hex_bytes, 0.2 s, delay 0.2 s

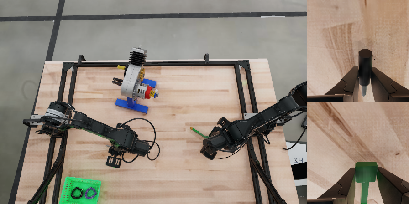R 227 1016 232, -26 95 17, -57 -1 -82, 22. L -203 1022 196, -33 94 6, -20 -1 -98, 11. Camera 1053, -2 92 38, 100 3 0

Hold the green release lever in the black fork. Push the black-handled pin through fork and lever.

6C1A597B16FD7ABAF7DEB6AF6AC6D9700B70A03FF2
